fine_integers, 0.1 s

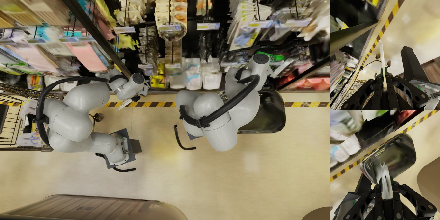R 18 -664 497, -17 -10 -98, -68 -71 19, 31. L 267 92 427, 9 40 -91, -93 -30 -22, 9. Camera -191 -152 1687, 22 3 -98, -32 -94 -10
1848,-66386,49732,27573,-11239,-1860,3138,26696,9208,42693,-22552,15626,2232,852

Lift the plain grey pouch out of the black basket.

2339,-66316,50492,26954,-12697,-1509,0,26813,6432,40896,-22044,16000,1643,0
